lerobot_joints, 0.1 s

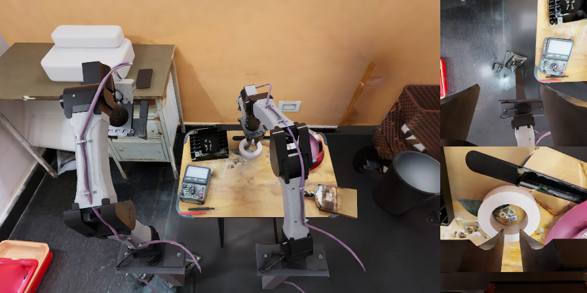R joints 15 126 106 -57 0 -2, 428 -117 55, 20 5 -98, 30 -95 1, 22. L joints 10 85 111 -88 6 11, 273 269 312, 48 -1 -88, -3 -100 -1, 87. Camera -178 -24 905, 57 4 -82, 2 -100 -3
{"right_j1.pos": 14.9, "right_j2.pos": 126.3, "right_j3.pos": 105.7, "right_j4.pos": -57.3, "right_j5.pos": 0.0, "right_j6.pos": -2.3, "right_grip.pos": 25, "left_j1.pos": 10.1, "left_j2.pos": 85.0, "left_j3.pos": 111.1, "left_j4.pos": -87.8, "left_j5.pos": 5.7, "left_j6.pos": 10.7, "left_grip.pos": 100}

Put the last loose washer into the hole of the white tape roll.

{"right_j1.pos": 14.9, "right_j2.pos": 116.2, "right_j3.pos": 101.3, "right_j4.pos": -56.7, "right_j5.pos": -0.2, "right_j6.pos": -1.6, "right_grip.pos": 26, "left_j1.pos": 10.1, "left_j2.pos": 85.0, "left_j3.pos": 111.1, "left_j4.pos": -87.8, "left_j5.pos": 5.7, "left_j6.pos": 10.7, "left_grip.pos": 100}
